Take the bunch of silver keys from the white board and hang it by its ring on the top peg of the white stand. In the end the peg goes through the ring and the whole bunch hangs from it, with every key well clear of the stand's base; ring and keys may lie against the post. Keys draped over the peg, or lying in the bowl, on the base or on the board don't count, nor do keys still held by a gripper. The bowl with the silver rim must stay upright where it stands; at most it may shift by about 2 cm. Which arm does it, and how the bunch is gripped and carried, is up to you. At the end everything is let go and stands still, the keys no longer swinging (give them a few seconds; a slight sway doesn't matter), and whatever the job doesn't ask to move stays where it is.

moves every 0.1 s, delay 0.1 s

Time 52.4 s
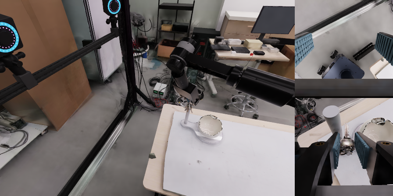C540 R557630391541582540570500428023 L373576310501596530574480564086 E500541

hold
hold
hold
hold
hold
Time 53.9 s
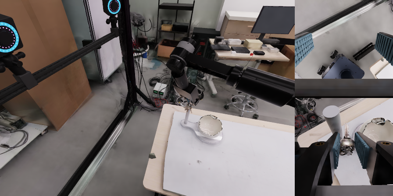C540 R557630391541582540570500428023 L373576310501596530574480564086 E500541

hold
hold
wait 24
R500500500501502501500
R500500500502502503500
R500500499506504507500
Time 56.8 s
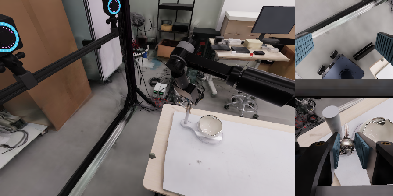C540 R556630391540582541569502428023 L373576310501596530574480564086 E500541

R501500498510508512500
R502501498512508514500
R503501498513509514500
R504502498513509515500
R504503498513509516500
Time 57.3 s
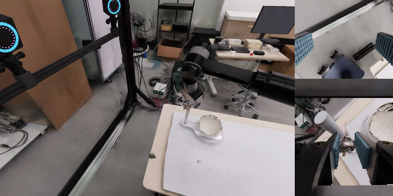C540 R556630390526580554552535422023 L374576310501596530574480564086 E500541

R504503499512509515500
R503503499512508513500
R502502500508505508500
R502501500504502504500
R501500500501501502500
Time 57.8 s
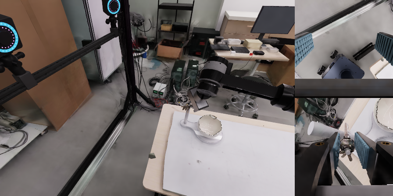C540 R557631389517575564535556425023 L374576310501596530574480564086 E500541

hold
hold
hold
hold
hold
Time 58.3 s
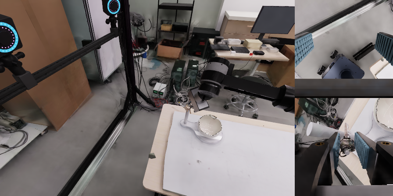C540 R557632389517575564534556425023 L374576310501596530574480564086 E500541

hold
hold
hold
hold
hold
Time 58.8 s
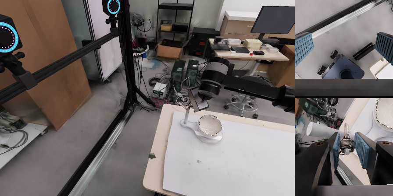C540 R557632389517575564534556425023 L374576310501596530574480564086 E500541

hold
hold
hold
hold
hold
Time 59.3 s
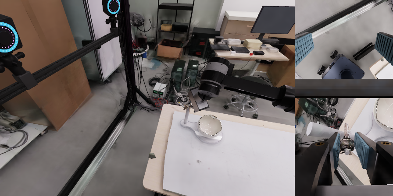C540 R557632389517575564534556425023 L374576310501596530574480564086 E500541

hold
hold
hold
hold
hold
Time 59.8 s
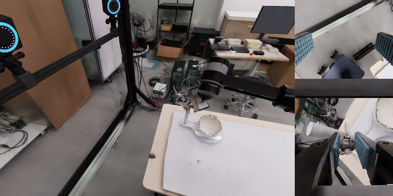C540 R557632389517575564534556425023 L374576310501596530574480564086 E500541

hold
hold
hold
hold
hold
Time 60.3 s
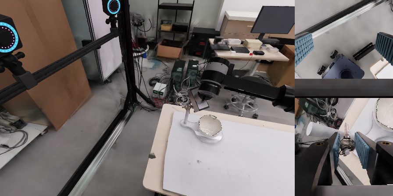C540 R557632389517575564534556425023 L374576310501596530574480564086 E500541

hold
hold
hold
hold
hold
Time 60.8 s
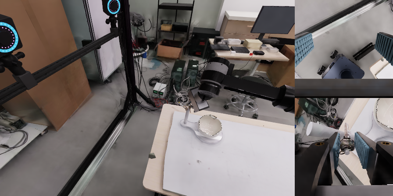C540 R557632389517575564534556425023 L374576310501596530574480564086 E500541

hold
hold
hold
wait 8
R500500500501500500516
R500500500501500500516
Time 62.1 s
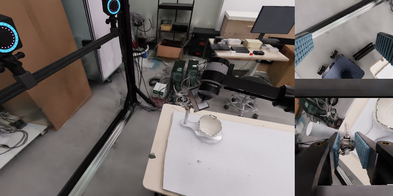C540 R557631389517575564534556425025 L374576310501596530574480564086 E500541

R500500500500500500513
hold
hold
hold
hold
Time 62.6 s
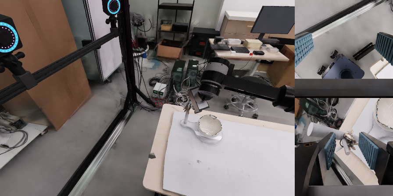C540 R557631389517575564534557425036 L374576310501596530574480564086 E500541

hold
hold
hold
hold
R500499499
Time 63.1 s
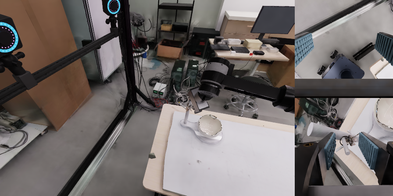C540 R557631389517575564534557425036 L374576310501596530574480564086 E500541

R500498498
R498495495
R498492492
R496488487
R495485484
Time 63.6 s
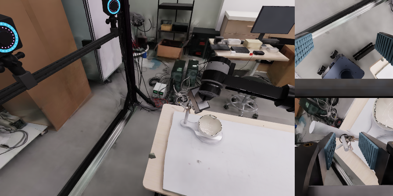C540 R556628386517575564534556425036 L374576310501596530574480564086 E500541

R492482476
R490481469
R490482469
R491483472
R493489482
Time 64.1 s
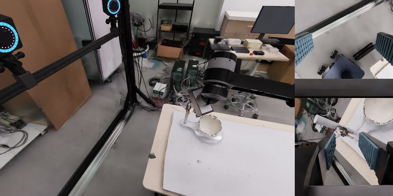C540 R552619371517575564534556425036 L374576310501596530574480564086 E500541

R496494490
R499497496
hold
hold
hold
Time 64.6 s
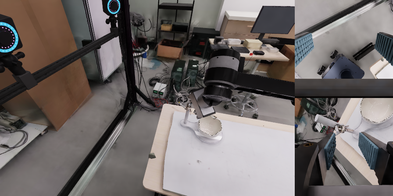C540 R552618369517575564534557425036 L374576310501596530574480564086 E500541

hold
hold
hold
hold
hold
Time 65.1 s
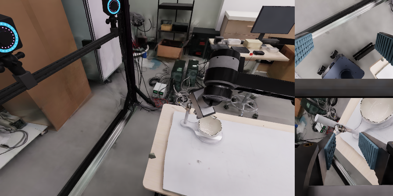C540 R552618369517575564534557425036 L374576310501596530574480564086 E500541

hold
hold
hold
hold
hold
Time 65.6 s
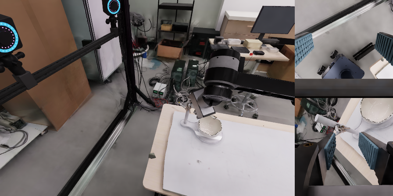C540 R552618369517575564534557425036 L374576310501596530574480564086 E500541

hold
hold
hold
hold
hold
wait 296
done
